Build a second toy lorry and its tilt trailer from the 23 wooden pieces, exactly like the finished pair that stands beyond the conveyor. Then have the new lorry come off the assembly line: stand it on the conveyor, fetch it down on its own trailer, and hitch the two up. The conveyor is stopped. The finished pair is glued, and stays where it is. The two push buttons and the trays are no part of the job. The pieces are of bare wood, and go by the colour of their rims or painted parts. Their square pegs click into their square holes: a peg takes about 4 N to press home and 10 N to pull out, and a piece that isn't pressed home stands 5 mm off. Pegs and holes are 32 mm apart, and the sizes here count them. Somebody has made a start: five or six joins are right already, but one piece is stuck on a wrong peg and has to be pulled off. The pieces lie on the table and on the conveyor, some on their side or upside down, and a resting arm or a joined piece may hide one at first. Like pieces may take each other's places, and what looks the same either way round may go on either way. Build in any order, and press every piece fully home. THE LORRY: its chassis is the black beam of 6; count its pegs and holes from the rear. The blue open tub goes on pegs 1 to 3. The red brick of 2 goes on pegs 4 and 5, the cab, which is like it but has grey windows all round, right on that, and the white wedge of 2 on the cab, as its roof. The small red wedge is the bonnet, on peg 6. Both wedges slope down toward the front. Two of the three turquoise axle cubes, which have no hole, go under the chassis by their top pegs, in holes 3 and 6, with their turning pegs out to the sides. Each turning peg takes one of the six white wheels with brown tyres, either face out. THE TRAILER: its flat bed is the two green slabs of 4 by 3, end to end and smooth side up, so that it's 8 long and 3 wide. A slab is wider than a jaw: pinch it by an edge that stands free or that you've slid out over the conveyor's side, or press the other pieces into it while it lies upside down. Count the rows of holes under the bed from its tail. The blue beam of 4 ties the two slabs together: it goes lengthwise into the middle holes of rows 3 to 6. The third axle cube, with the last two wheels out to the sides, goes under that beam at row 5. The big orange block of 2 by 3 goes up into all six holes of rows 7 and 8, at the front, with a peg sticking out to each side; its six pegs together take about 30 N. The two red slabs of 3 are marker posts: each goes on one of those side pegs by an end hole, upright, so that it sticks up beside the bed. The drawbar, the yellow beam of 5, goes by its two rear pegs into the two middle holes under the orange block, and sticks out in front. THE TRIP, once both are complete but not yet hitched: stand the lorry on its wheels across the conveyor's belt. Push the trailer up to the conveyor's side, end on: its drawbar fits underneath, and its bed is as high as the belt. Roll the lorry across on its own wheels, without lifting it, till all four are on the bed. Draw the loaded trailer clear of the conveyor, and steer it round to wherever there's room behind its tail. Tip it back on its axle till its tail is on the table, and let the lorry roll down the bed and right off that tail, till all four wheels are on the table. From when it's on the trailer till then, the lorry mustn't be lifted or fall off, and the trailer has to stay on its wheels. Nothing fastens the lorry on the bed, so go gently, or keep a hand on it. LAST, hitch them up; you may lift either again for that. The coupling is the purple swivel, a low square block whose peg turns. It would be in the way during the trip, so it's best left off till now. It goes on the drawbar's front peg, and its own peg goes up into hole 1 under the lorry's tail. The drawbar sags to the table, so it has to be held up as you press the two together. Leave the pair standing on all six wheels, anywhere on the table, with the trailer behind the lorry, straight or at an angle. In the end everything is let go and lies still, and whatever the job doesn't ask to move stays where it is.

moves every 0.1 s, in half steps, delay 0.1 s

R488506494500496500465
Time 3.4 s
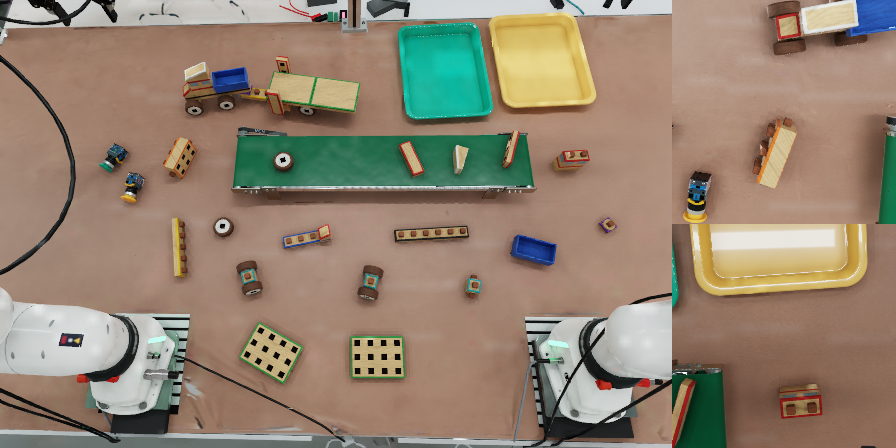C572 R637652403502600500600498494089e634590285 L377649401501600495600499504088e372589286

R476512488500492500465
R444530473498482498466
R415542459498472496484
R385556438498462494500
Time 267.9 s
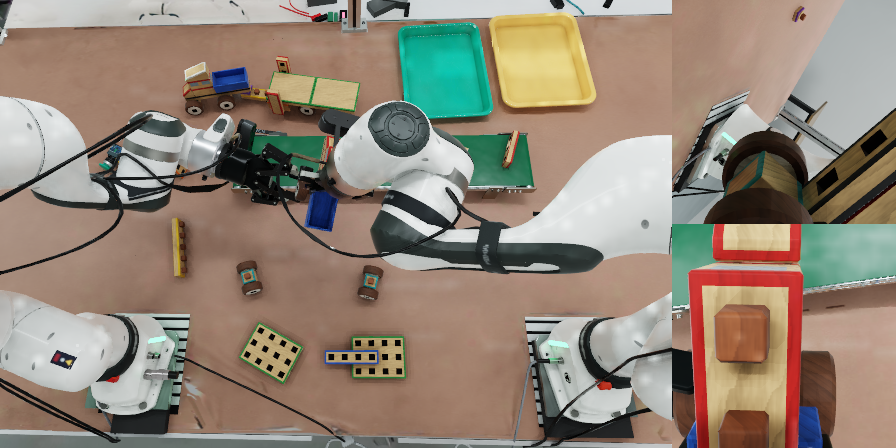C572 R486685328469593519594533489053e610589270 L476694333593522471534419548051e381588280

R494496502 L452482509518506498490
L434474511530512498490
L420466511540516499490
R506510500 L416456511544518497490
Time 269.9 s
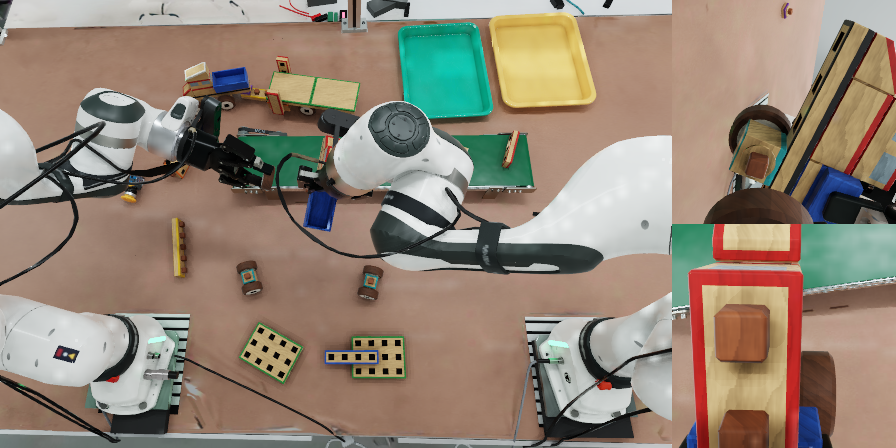C572 R485685328469593519594534489053e610589270 L459687336591529470534407514051e375585271

L504504504
L504504504
L504504504
L504504504
L504504504
L504504504
L504504504
L504504504
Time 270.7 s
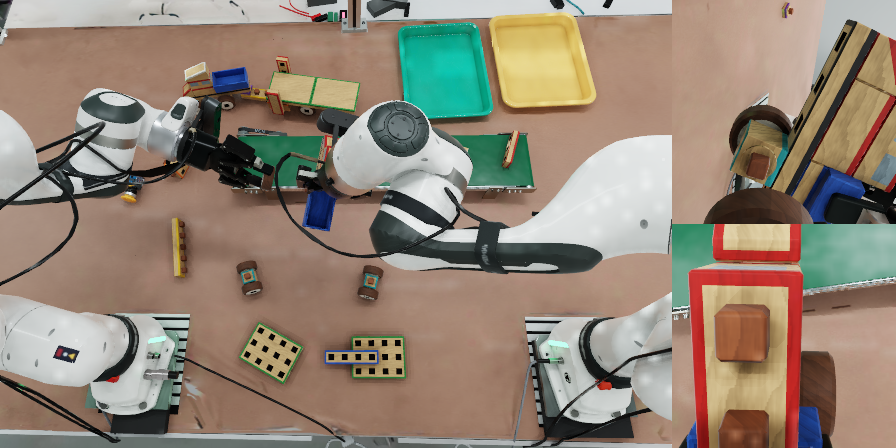C572 R485685328468593519593534489053e609589270 L459687336591529470535407514051e375585272

L504504504
L508504504498500500490
L512506502496500500490
L520510500490498500490
L528512500486496502490
L540516501480492502490
L548518503476488500490
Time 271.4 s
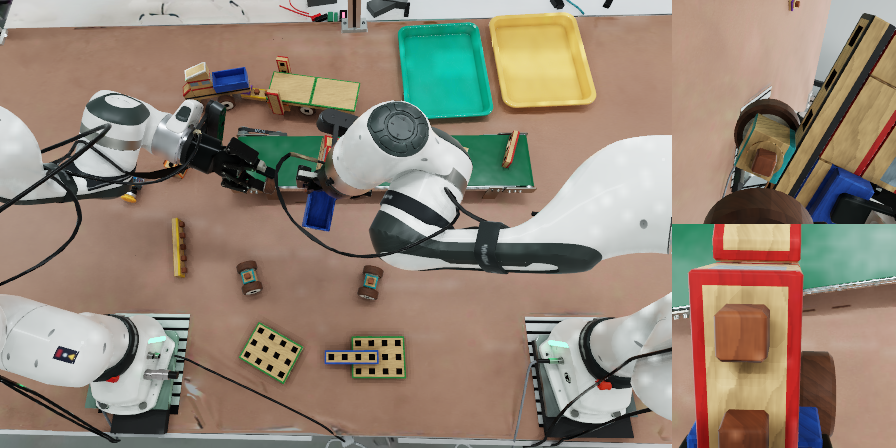C572 R485685328468593519593534489053e609589270 L461688334590529468536409519051e376586273

L554520503474486500490
L554522503474486500490
L548520507480488500490
L542516509484490500490
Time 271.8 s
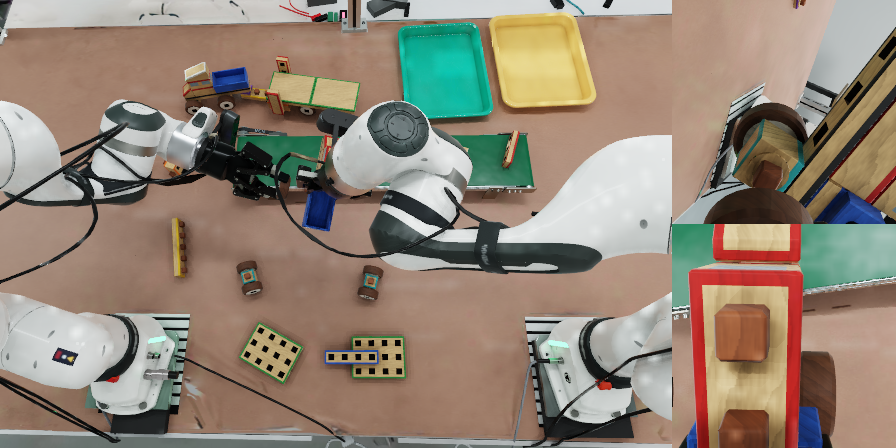C572 R485685328468593519593534489053e609589270 L467691332591526467536413532051e378587276

L534512512490492500490
L530508514494492498490
L524504516498492498490
L522504516498492498490
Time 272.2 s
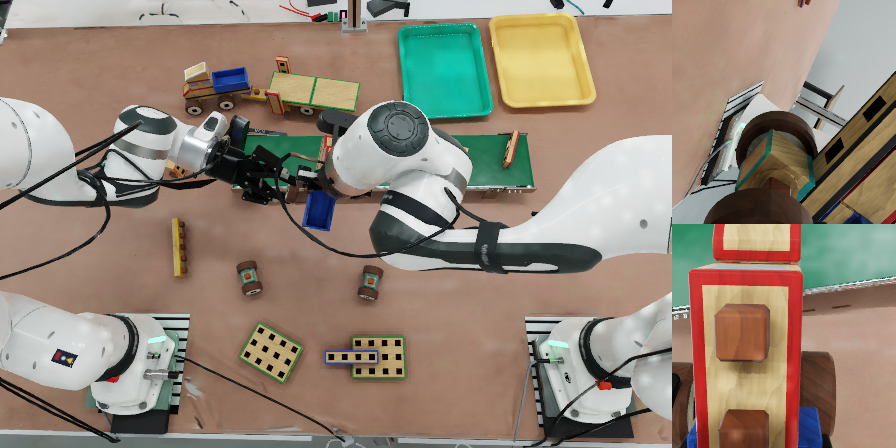C572 R485685328468593519593534489053e609589270 L471693331591525467536415537051e380587278

L518502514500494498490
L516500514500494498490
L514500514500494498490
L514500516500494498490
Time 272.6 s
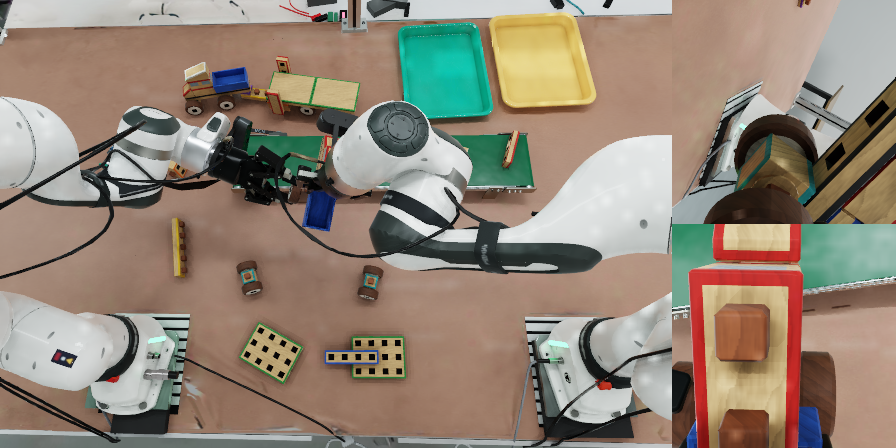C572 R485685328469593519593534489053e609589270 L472693331591524467536415538051e380588279

L512500516500492498490
L512500516500492498490
L510502510
L506502506
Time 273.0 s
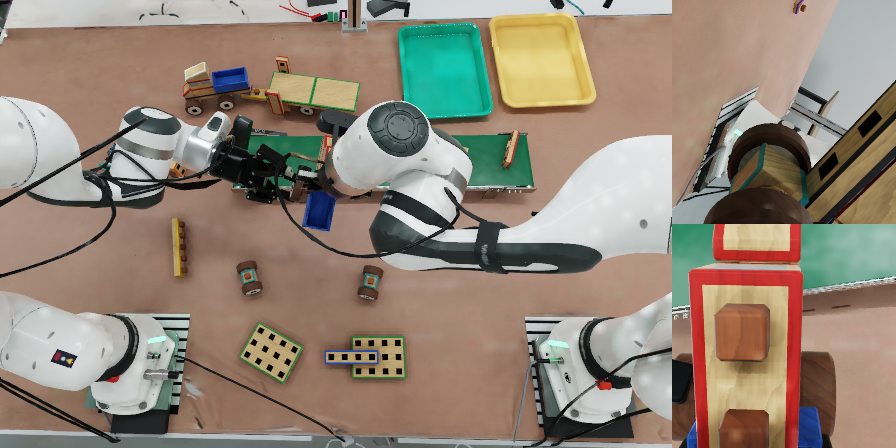C572 R485685328469593519593534489053e609589270 L473693332592524469535415539051e380588279

L502500504
hold
hold
hold
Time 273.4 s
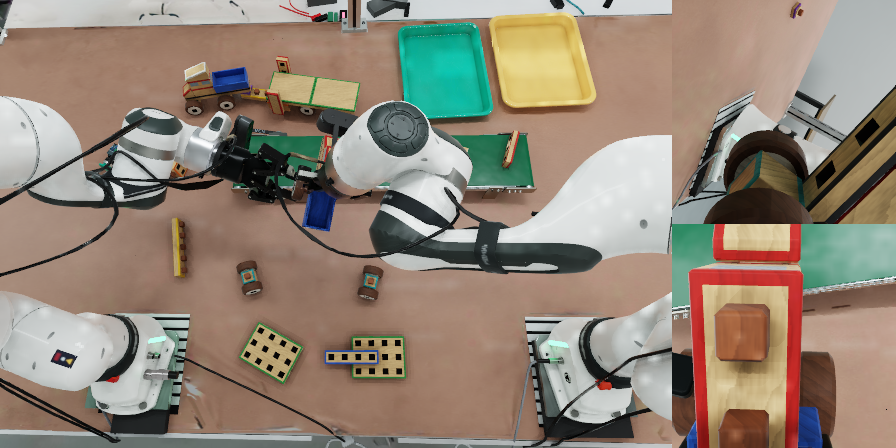C572 R485685328469593519593534489053e609589270 L474693333592524470535415539051e381588280

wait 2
L504502498
L508504498
L512506496
L516506494
L514506494
L510504496
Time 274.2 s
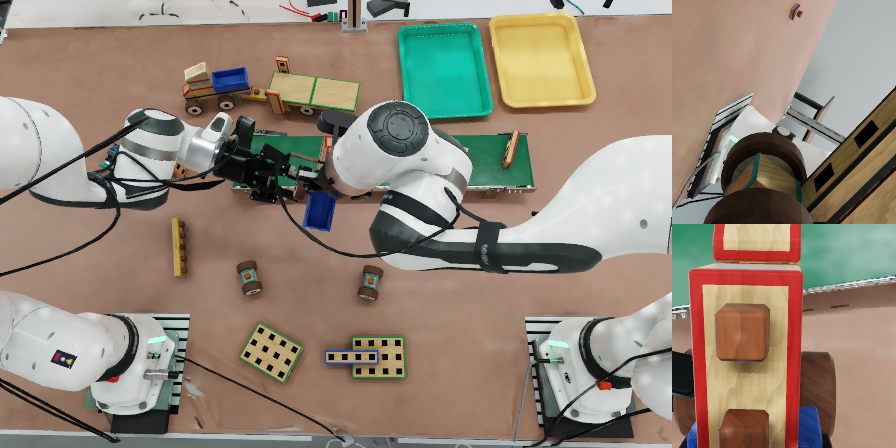C572 R485685328469593519594534489053e609589270 L475694333593524470534415540051e381588280

L506502498
hold
hold
hold
hold
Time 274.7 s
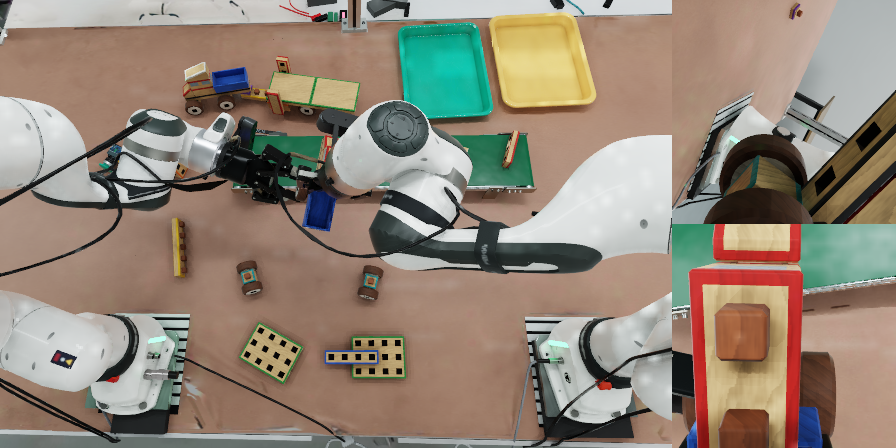C572 R485685328469593519594534489053e609589270 L476694332593524470534415539051e381588280

hold
hold
hold
L500502498498500500514
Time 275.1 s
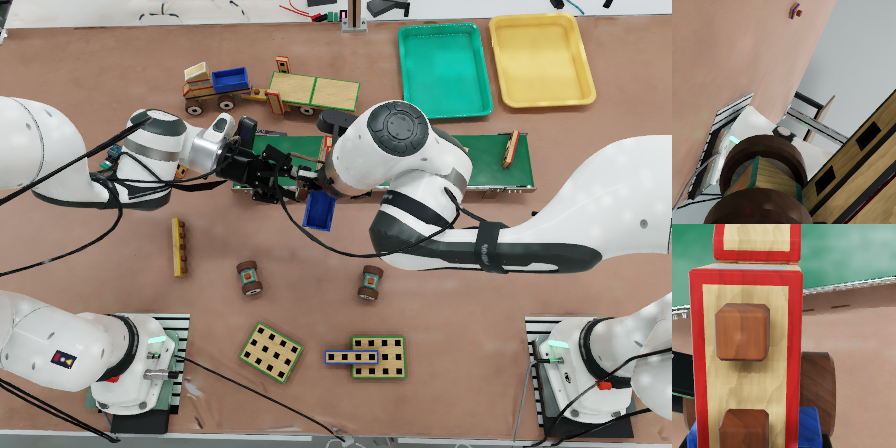C572 R485685328469593519594534489053e609589270 L476694332593524470534414539051e381588280

L500502498498500500512
L500502498498500500512
L500502500498500500506
hold
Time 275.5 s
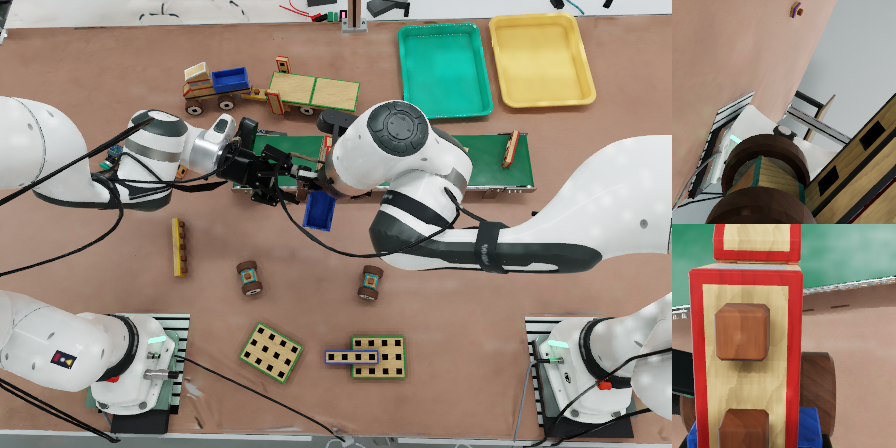C572 R485685328469593519594534489053e609589270 L476694332592524470534415539064e381588280

L498498504
L498496502
L498496502
L498496502
L498496502
L496496500
L496498500
L496498500
L492496502
L490496502
L480492506
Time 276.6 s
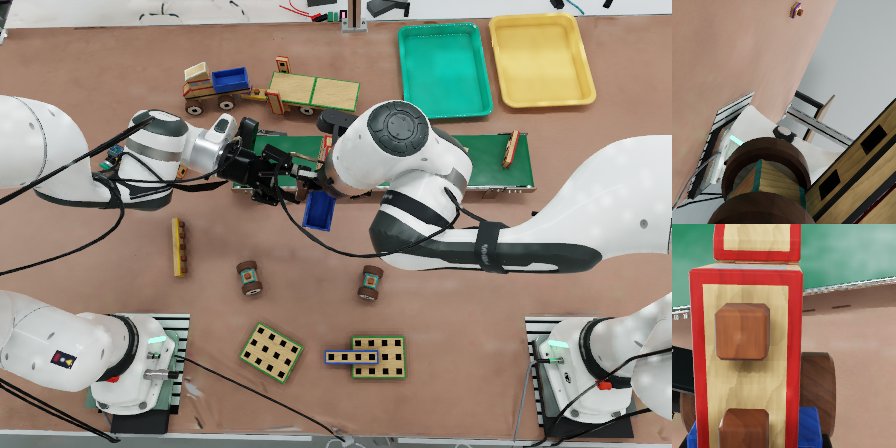C572 R485685328469593519593534489053e609589270 L476694332593523470534415539064e381588281

L472490506
L464486506502496502500
L458484503504492504500
L460482495508486508500
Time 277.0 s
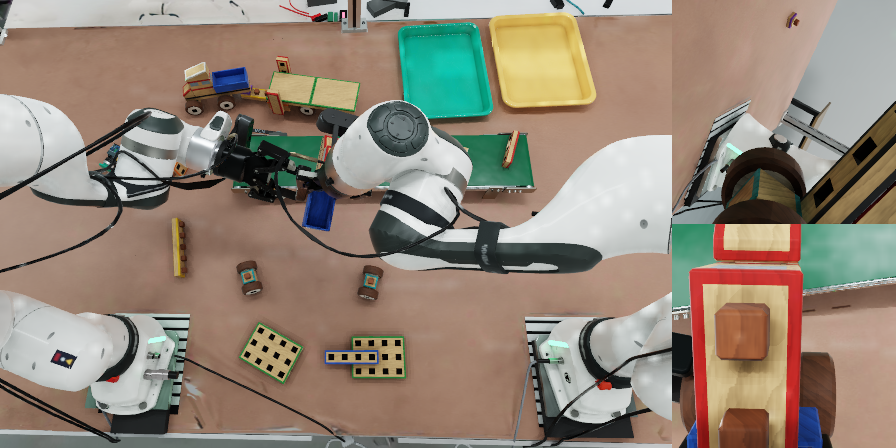C572 R485685328469593519593534489053e609589270 L474694335593523473533415540064e381588280

L464482488510480512500
L472482480512476514500
L478482472512476514500
L484484468508484512500
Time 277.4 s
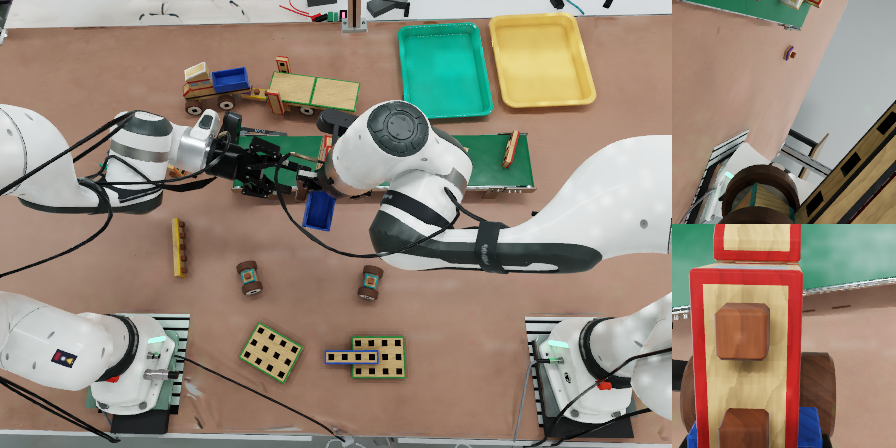C572 R485685328469593519593534489053e609589270 L471694338594528482533414540064e379586275

L488488468506490510500
L488490474502494506460
L492494480500496504460
L492496482500498504460
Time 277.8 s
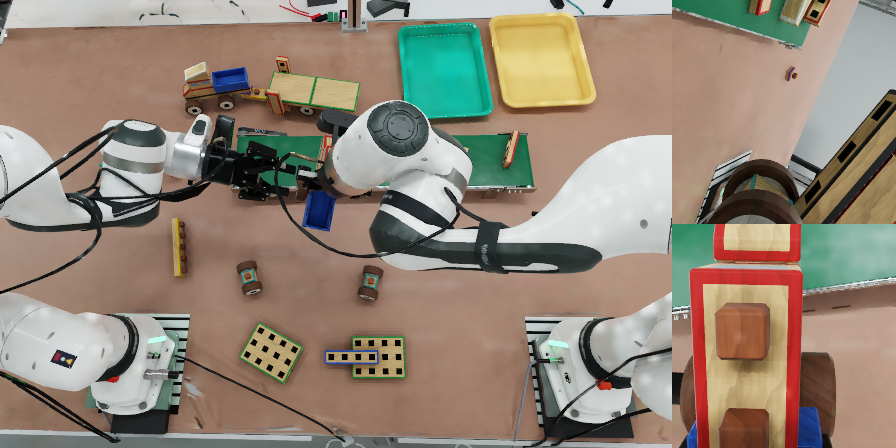C572 R485685328469593519593534489053e609589270 L470692336594531488533414539053e377585267

L494496484500498504460
L496494484500498504472
L496492486500498502479
L498492490500500502495
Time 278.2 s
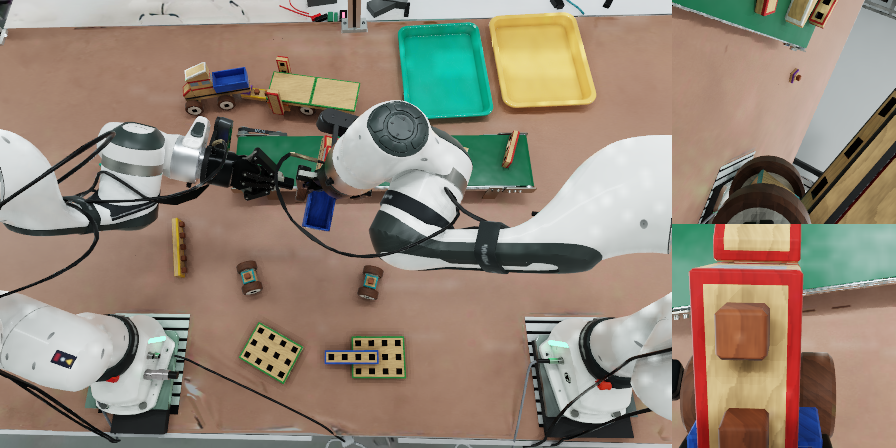C572 R485685328469593519593534489053e609589270 L469692335594532488534415539002e376584266

L498496496
hold
L500504502
L502506502
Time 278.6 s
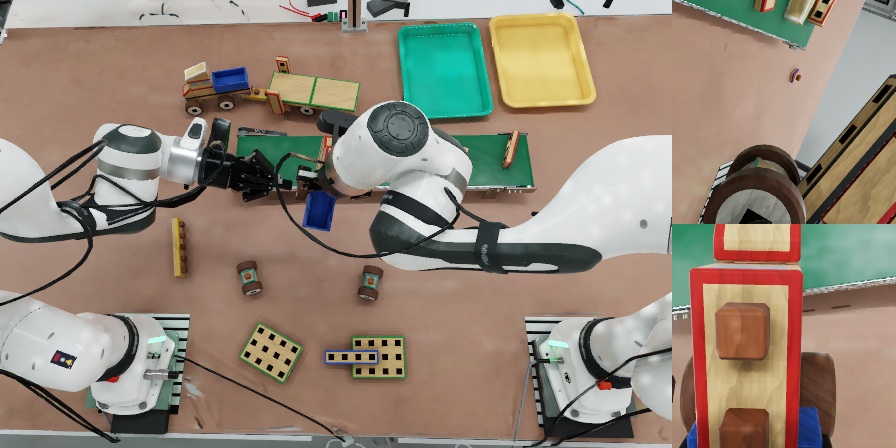C572 R485685328469593519593534489053e609589270 L469691334594533489534415539000e375584263

L502506502
L502506502
L502506502
L502506502
L502506502
L502506502
L502506502
L502506502
L500504504
L502502504
L506502504
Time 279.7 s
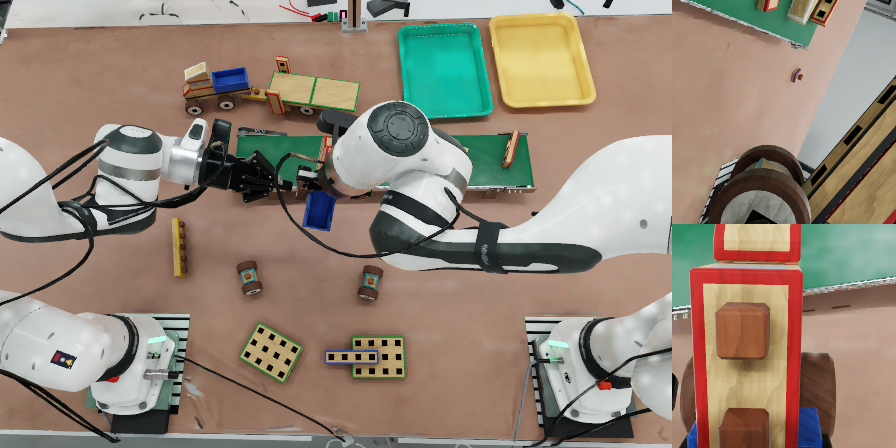C572 R485685328469593519593534489053e609589270 L469692334594533489535415540000e376584263

L508500504
L512502502
L514502500
L516504500
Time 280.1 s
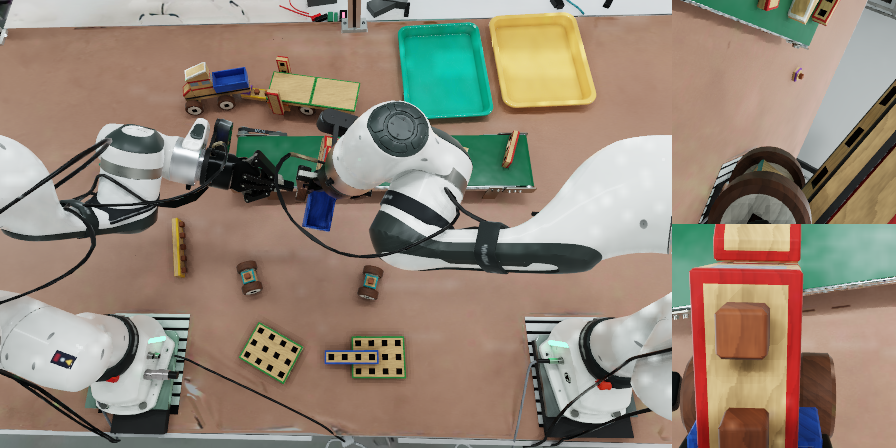C572 R485685328469593519593534489053e609589270 L470692334594533488535415540000e376584264

L514504502
L514502504
L512500506
L510498508
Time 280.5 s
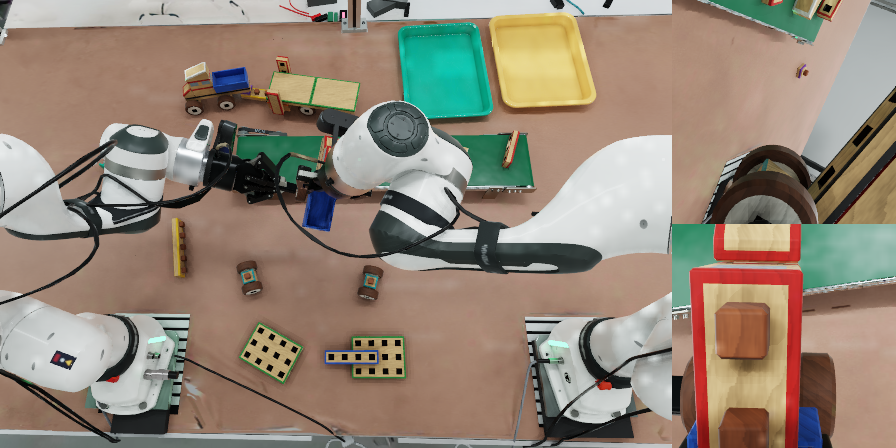C572 R485685328469593519593534489053e609589270 L471693333593534487536416539000e377584265

R498496500502500502490 L514500506
R492494502 L518500504
R488490502502498504490 L520502502
R480484502502498506490 L522502500
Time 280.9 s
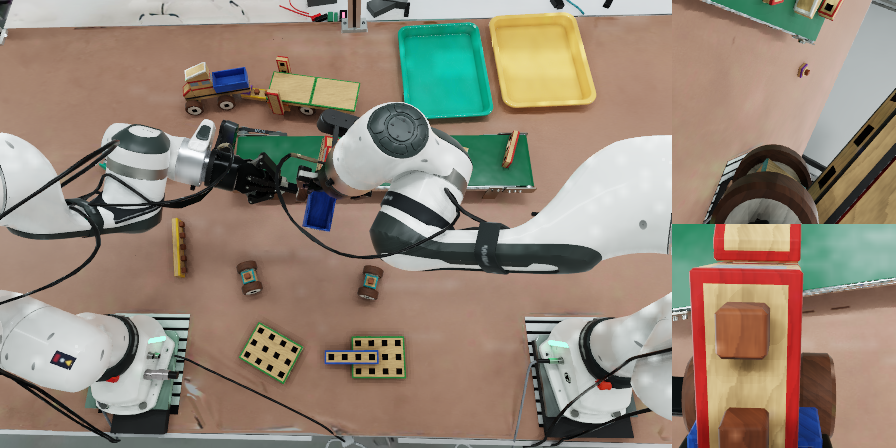C572 R485685328469593519593534489053e609589270 L472693333593534487537416539000e377584265

R476480502502498508490 L524502498
R472478502502498510490 L524502496500500496500
R472478502502498508490 L522502498
R474480502502498508490 L520500498
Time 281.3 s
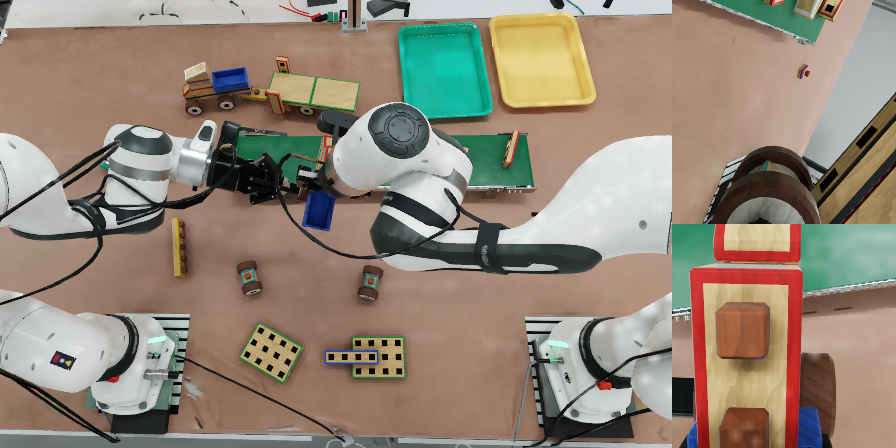C572 R485685328468593519593534489053e609589270 L472694333593534487537416540000e377585265

R474480502502498508490 L520500498
R474478500502498508490 L520500498
R480484500502498506490 L514498500
R488486500500498504490 L510496502502498496500
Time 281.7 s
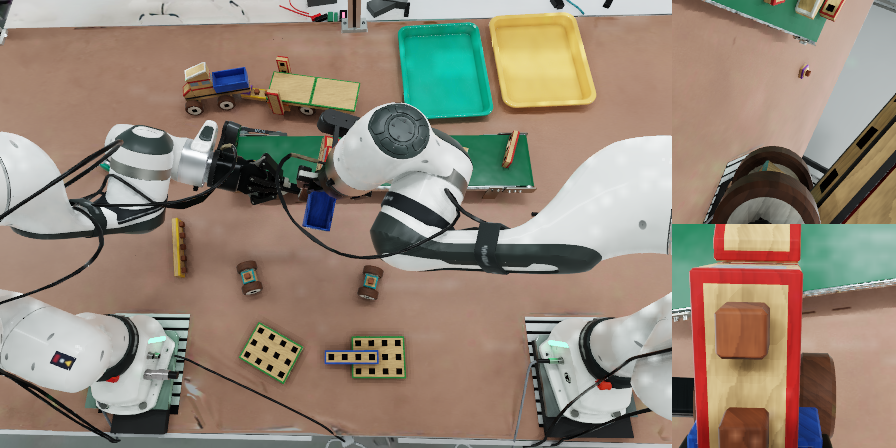C572 R485685328468593519593534489053e609589270 L473694333593534487537416540000e377585266

R494490500500498502490 L506494504
R500496498500498500490 L504494506
R498494498 L504494506
R498494498 L504494506
R498494498 L502494506
R498494496 L502494506
R498494496 L502494504
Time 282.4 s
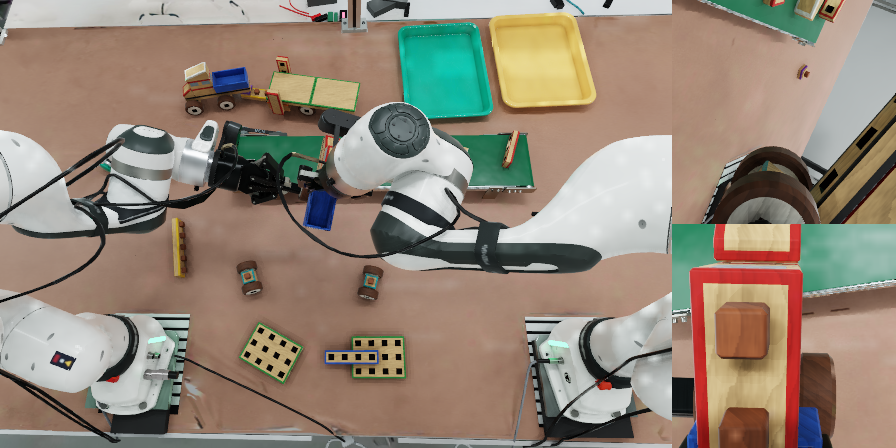C572 R485686328468593519593534489053e609589270 L473694333593534487536416540000e377585266

R498494496 L502494504
R498496494 L502494502
R498496494 L502494502
R496498494 L500496502
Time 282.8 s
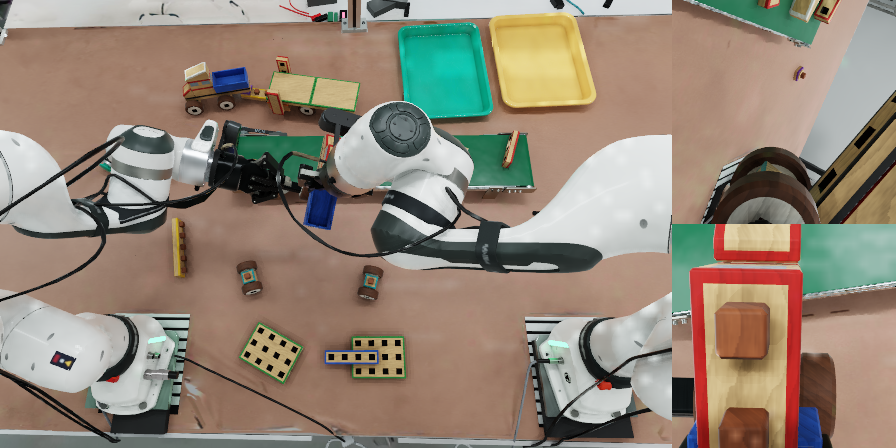C572 R485685329468593520593534489053e610589270 L473694333594533488535415539000e378585266

R496498494
R496498494
R496500494
R496500494
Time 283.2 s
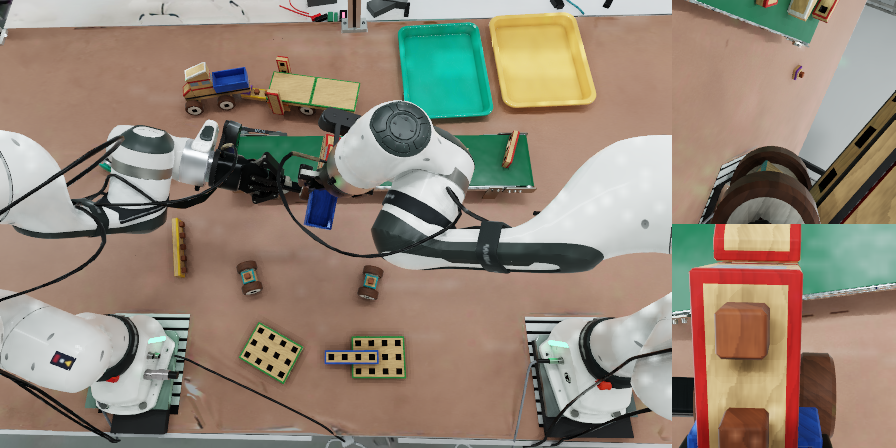C572 R486685329469593520594534490053e610589270 L473693333594533488535415539000e377585266

R500504488498496500490 L496496502
R504508484498492498490 L494496502
R520522468498478494490 L480492504
R535534456496468490490 L468488504
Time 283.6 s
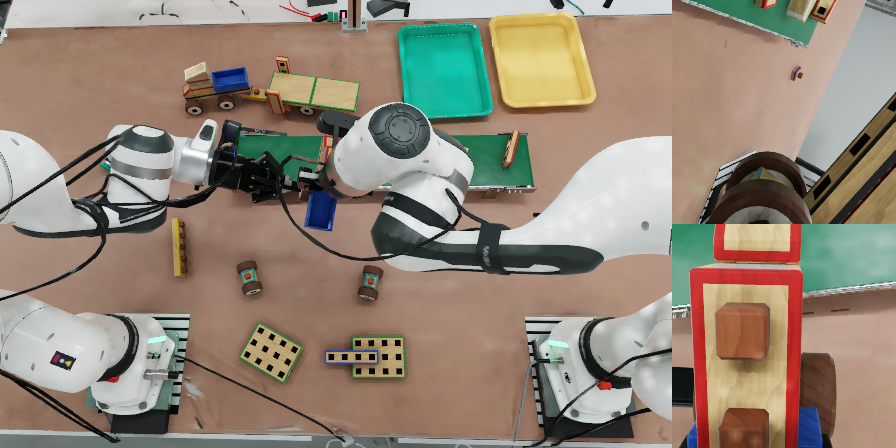C572 R485685327469593519594533493053e610589269 L473693334594533488535415539000e377585267

R555550441496458486490 L452484503
R577562437496452482490 L438482501
R593570435498448478490 L434484495
R601570435498446476490 L434484489
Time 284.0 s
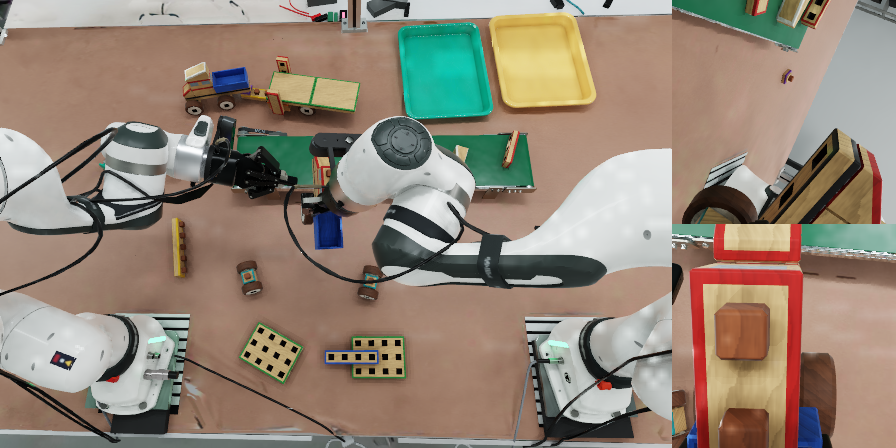C572 R489692316470595510594527520053e611588267 L470691337595530489532414540000e377585267

R601568435498446476490 L446488483
R599566433496446476490 L456490477500502506500
R599566433496446476490 L464494472500502506500
R597566433496446476490 L466496470500502506500
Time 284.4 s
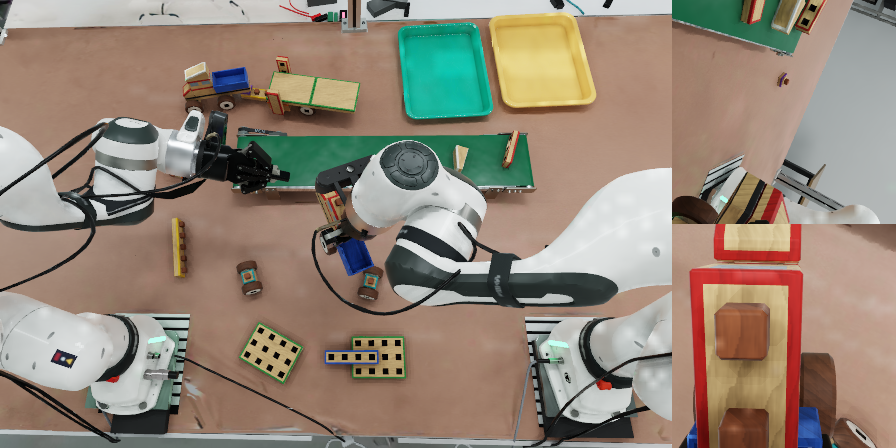C572 R498700307478597503587519546053e613587265 L468690339595530490532414539000e376585266

R597566433496446476490 L466498470498502506500
R595566431496446476490 L466498470498502506500
R595564431496446476490 L468494474498502506500
R595564431498446476490 L478488482
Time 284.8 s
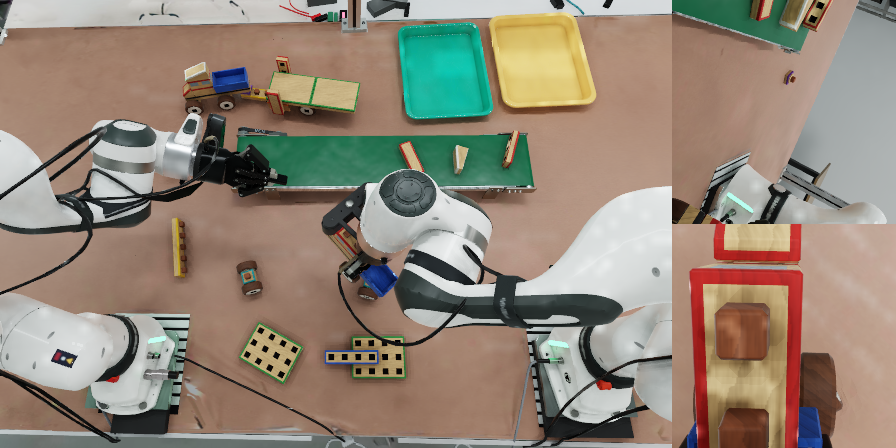C572 R508709295488599497570510571053e614587263 L465691336594531489533414539000e375584265

R597562435498444476490 L488484492
R597562437500444476490 L498488498
R593556447500448476490 L502494500
R589552457502452478490 L504502502
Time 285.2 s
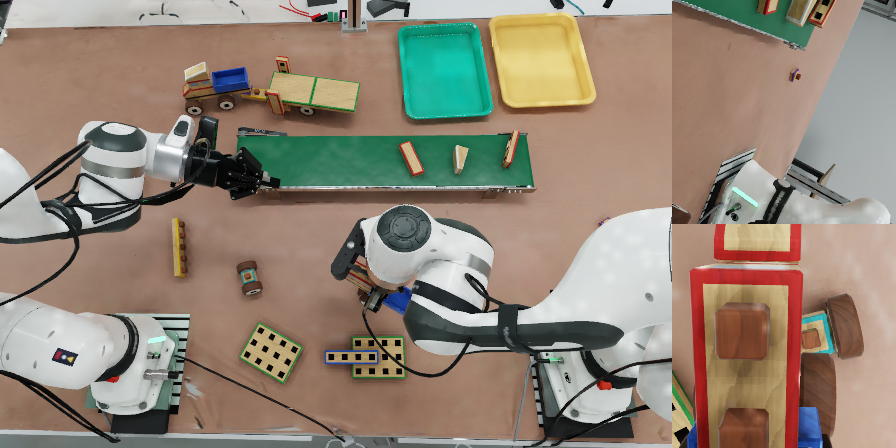C572 R517718283499600494546506589053e614587262 L463689334594533489534415540000e374584260

R574540473502464482490 L504506504
R562530487502476486490 L504506504
R548520503502488488490 L504506504
R540512513504494490490 L504506504
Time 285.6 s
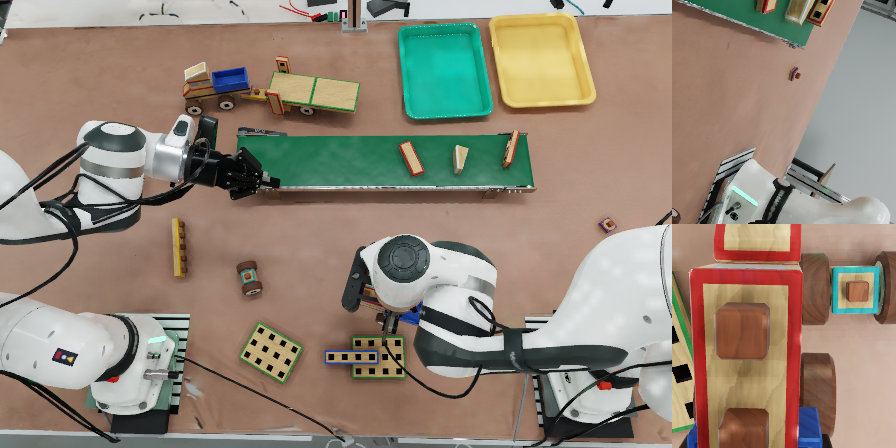C572 R523723275506600494528504596053e613587260 L463689334594533489534415539000e373584260

R534508518504498492490 L504506506
R532508516502500492490 L504506506
R532508516502500492490 L502506506
R532508516502502492490 L502506506
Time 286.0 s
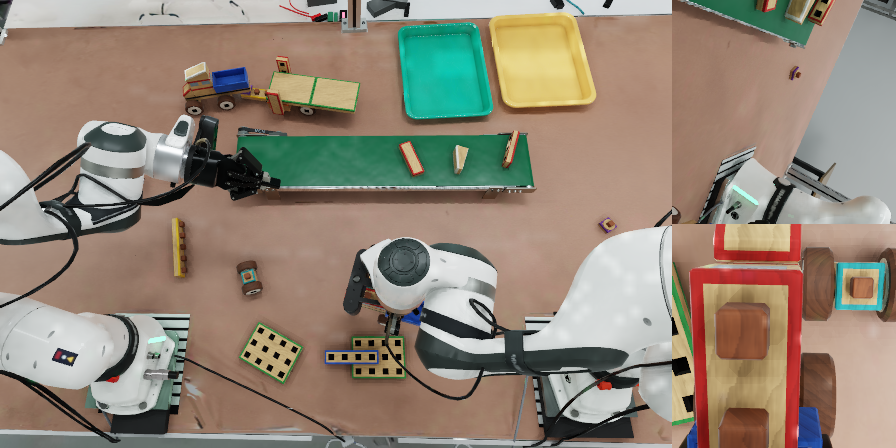C572 R524724275507600494526504596053e613587260 L463689334594533489534415539000e373584260

R528506516502502494490 L502504506
R522504516 L504504506
R514500512 L504500506
R508498508 L504500506
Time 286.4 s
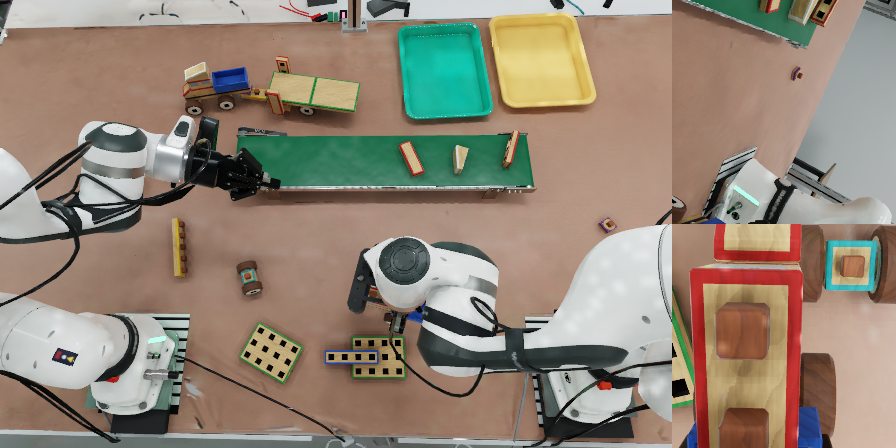C572 R527725277510599495526503596053e614587261 L463690334594533488535415540000e374584261

R502496502 L502498504
R500496500
hold
hold
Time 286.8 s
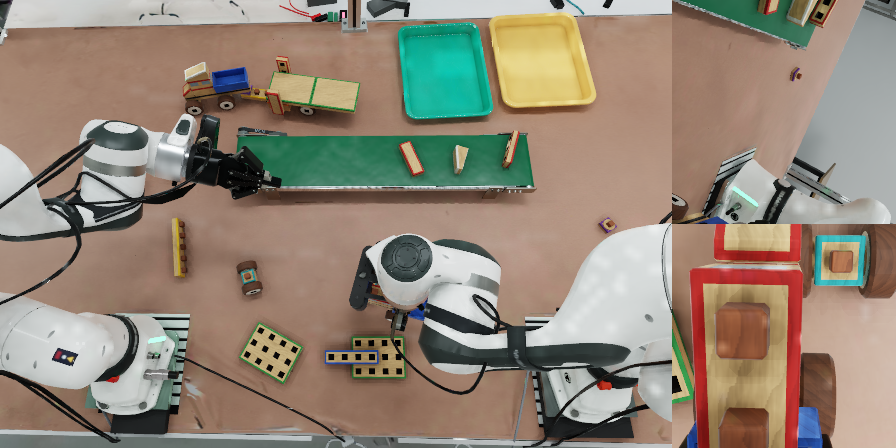C572 R528725278510599495527502596053e614586260 L463690335594533488535415540000e374584261

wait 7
R500502500
R502504504
R508510512
R514514520
R522520532500498500490
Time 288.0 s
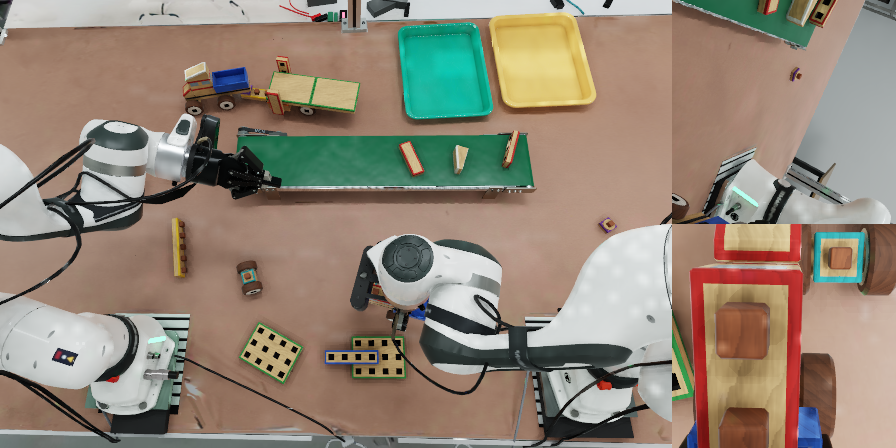C572 R529725278510599495527502596053e614586260 L463690335594533488535415540000e374584261

R525524542
R525526546
R523528546500496504490
R519528538500494504490
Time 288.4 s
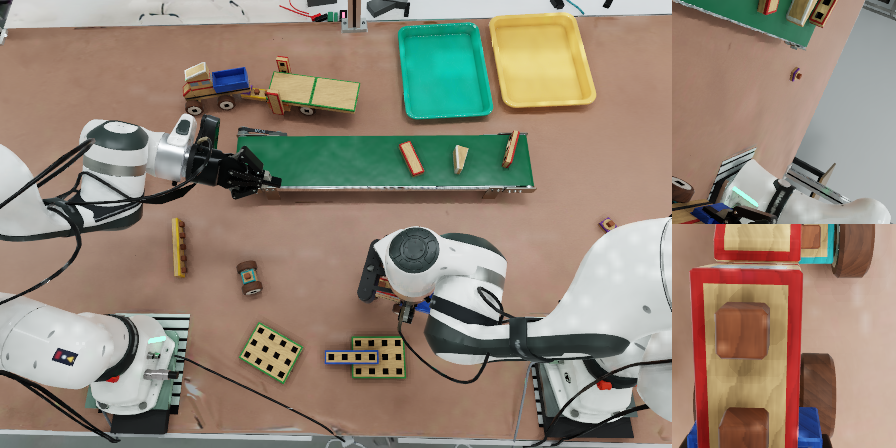C572 R533727282511599496528501596053e615586261 L463690335594533488535415540000e374584261

R514526532500494504490
R508526522500494504490
R502526516498496504490
R498524512
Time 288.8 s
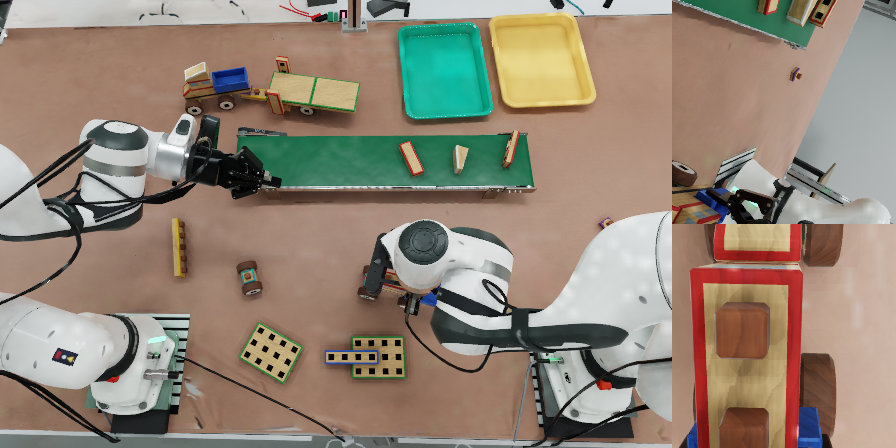C572 R536730286510599497527501596053e615586262 L463690335594533488535415540000e374584261

R494524510
R492524510
R492524510
R492522510
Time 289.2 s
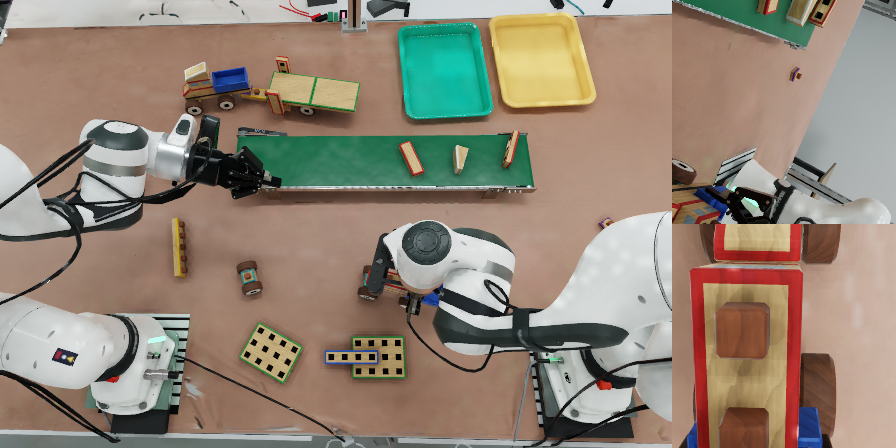C572 R536731286510599497527501596053e615586262 L463690335594533488535415540000e374584261

R492522510
R492520510
R492520510
R492518508
